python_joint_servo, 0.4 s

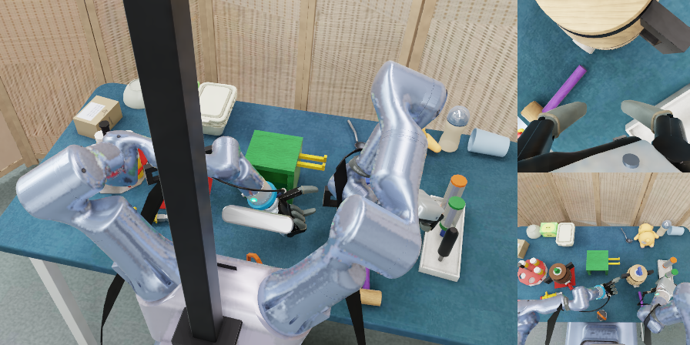R joints 94 -73 -13 -122 48 77 1, 346 -309 124, 2 23 -97, 72 -68 -14, 33, tips 3 72 132, 5 127 139, -7 87 84, -25 86 81, -44 91 80. L joints -62 -113 -55 -81 -50 56 -8, 384 -104 99, 59 -81 0, 0 0 -100, 68, tips -1 51 138, 0 138 146, 11 83 87, 29 84 82, 48 90 80. Camera -438 -171 1050, 67 17 -72, 24 -97 0
right.servo_j([1.635, -1.272, -0.228, -2.129, 0.830, 1.337, 0.021])
right.gripper.move(0.033)
right.move_thumb(0.003, 0.072, 0.132)
right.move_index(0.005, 0.127, 0.139)
right.move_middle(-0.007, 0.087, 0.084)
right.move_ring(-0.025, 0.086, 0.081)
right.move_little(-0.044, 0.091, 0.080)
left.servo_j([-1.084, -1.972, -0.967, -1.422, -0.864, 0.983, -0.137])
left.gripper.move(0.068)
left.move_thumb(-0.001, 0.051, 0.138)
left.move_index(0.000, 0.138, 0.146)
left.move_middle(0.011, 0.083, 0.087)
left.move_ring(0.029, 0.084, 0.082)
left.move_little(0.048, 0.090, 0.080)

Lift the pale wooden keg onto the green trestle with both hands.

right.servo_j([1.514, -1.042, -0.401, -2.169, 0.286, 1.176, -0.049])
right.gripper.move(0.040)
left.servo_j([-1.107, -1.942, -0.925, -1.422, -0.888, 0.947, -0.175])
left.gripper.move(0.075)
left.move_thumb(-0.001, 0.052, 0.138)
left.move_index(0.000, 0.137, 0.146)
